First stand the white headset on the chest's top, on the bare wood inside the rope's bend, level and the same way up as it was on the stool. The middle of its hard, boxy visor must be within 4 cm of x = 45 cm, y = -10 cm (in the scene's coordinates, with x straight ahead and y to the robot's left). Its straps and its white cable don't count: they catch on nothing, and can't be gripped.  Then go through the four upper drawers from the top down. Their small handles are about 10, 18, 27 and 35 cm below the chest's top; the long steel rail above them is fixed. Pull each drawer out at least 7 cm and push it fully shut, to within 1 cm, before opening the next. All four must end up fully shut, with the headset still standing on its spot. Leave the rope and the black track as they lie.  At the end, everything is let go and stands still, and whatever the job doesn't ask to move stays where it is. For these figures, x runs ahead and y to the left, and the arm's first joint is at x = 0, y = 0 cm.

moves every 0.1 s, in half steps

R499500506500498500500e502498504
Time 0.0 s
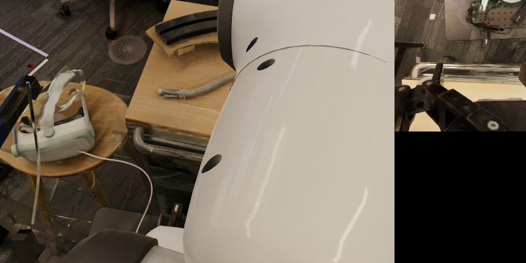C558 R556621336507594467403514519087e503561251

R493504524499492502500e512494514
R484508551500482504500e526488531
R470514587498470508500e542482555
R455520622497460512500e553478583
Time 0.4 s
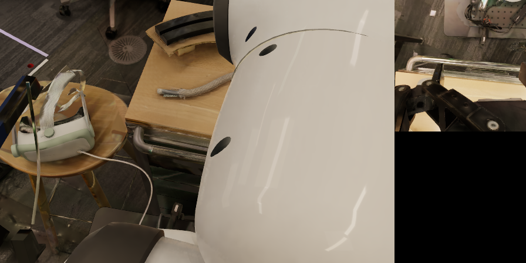C558 R553623342510594467401513509087e506560255

R437528653495452516500e558474614
R414538677493446517500e555476642
R388550694490438517500e541482666
R355562702488432516500e517492687
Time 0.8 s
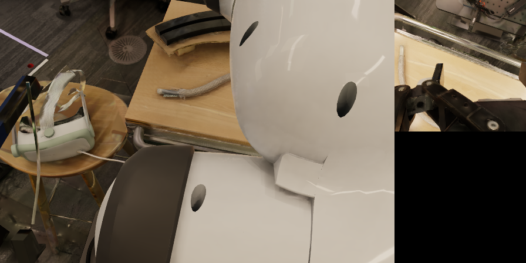C558 R539629366514594468402507480087e512557270

R324576703486428512500e488506700
R371556647489450510500e480510651
R348566638489446507500e457522651
R317578633489438507500e429536647
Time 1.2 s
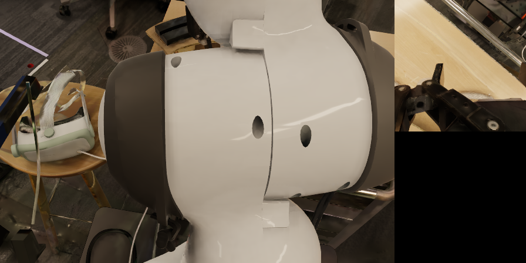C558 R514641387521592467414502450087e509558293

R261598633490426506500e397552650
R310576601492444502500e410544616
R279592587492438498500e377560609
R253608572493432496500e351576595
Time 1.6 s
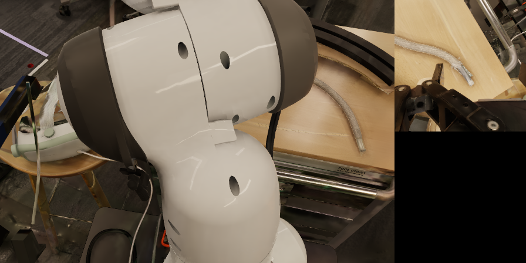C558 R482655400531591472435499424087e496564308

R317580554495448497500e383562568
R295592536495444492500e363576554
R278604517497436494500e350588534
R247618496498428492500e332604512
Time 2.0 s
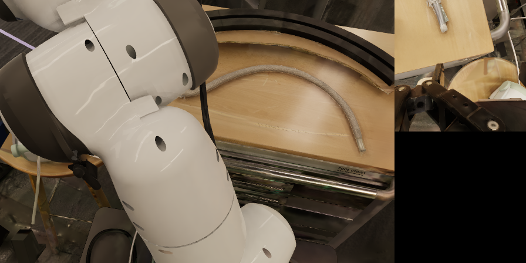C558 R449671401541589481462498408087e477574315

R310588495500446493500e370584504
R313592478501446491500e370592488
R321592468501444491500e378594474
R313594454500440493500e381598462
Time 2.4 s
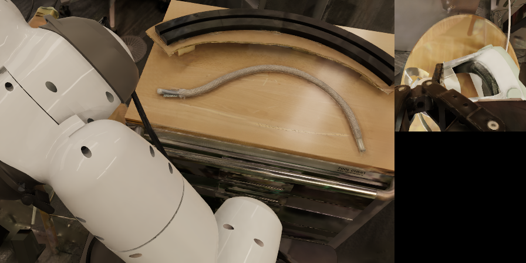C558 R419687393550586494491499400087e458585312

R319592441502442492500e388600450
R342584441502450492500e403592447
R379564456504460493500e426578456
R421540481502472497500e452556471
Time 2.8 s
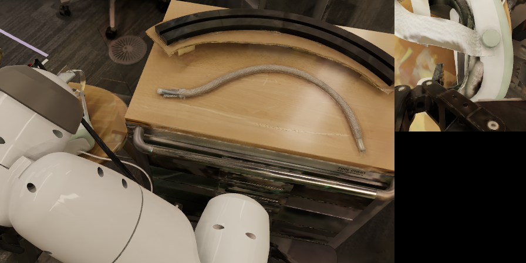C558 R396700380554584508516499401087e444596304

R457516505502484501500e474536489
R479500520501494503500
R489492522
R492492518
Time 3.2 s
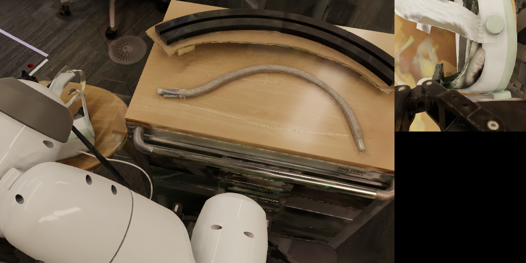C558 R393701381555583512521500402087e442600302

R488496512
R489498507
R491500507
R494500506
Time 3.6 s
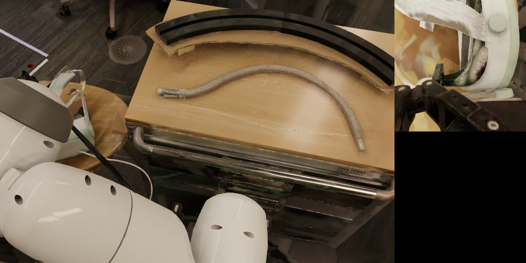C558 R392701382553584511521500402087e442600303

R498502503
hold
hold
hold
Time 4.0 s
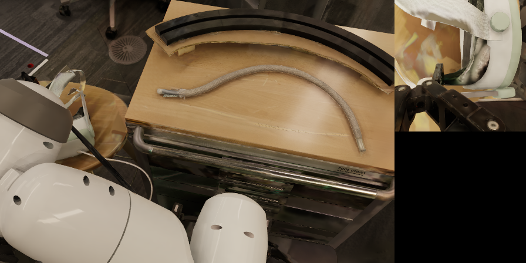C558 R392701382553584512521500402087e441601303

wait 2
R506500482
R510502467
R512504460
R513506459
R513510466
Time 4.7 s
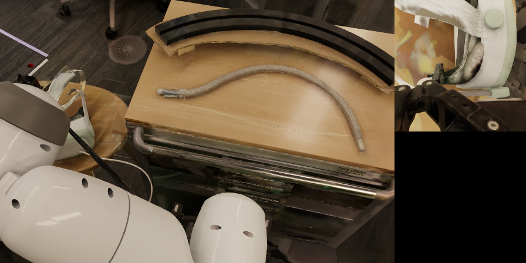C558 R392703379554583511522499403087e441601302

R513514475
R511520481
R509528485
R508538486
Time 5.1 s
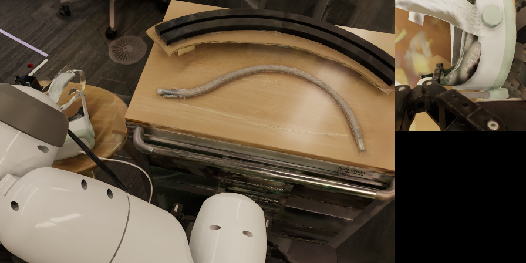C558 R393706378554583511522499403087e441601301

R505548487
R508554486
R508556486
R507542488
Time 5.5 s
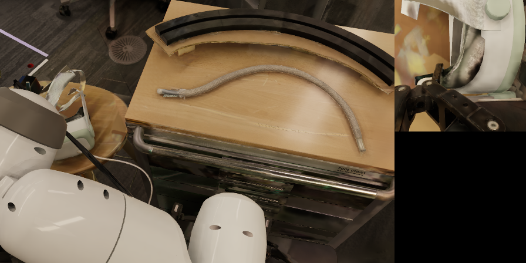C558 R394713378554583511522499403087e440603301

R515528490
R519518491
R521512492
R526506492
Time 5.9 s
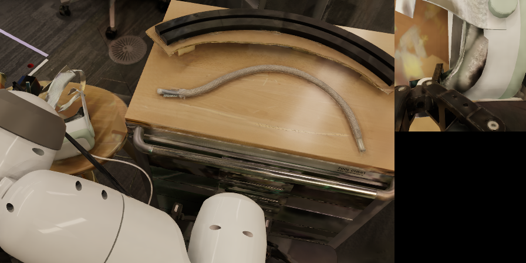C558 R395716378554583512522499403087e439604301

R527502493
R529498494
R529496494
R532494493
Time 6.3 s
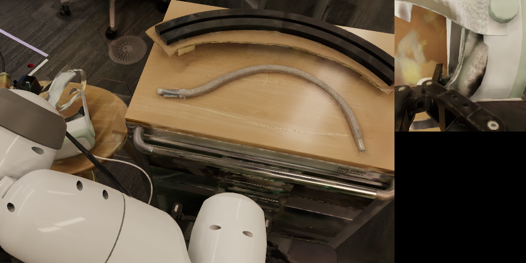C558 R398717379554583511522499402087e440603301

R527492493
R521492492
R517492491
R513492489
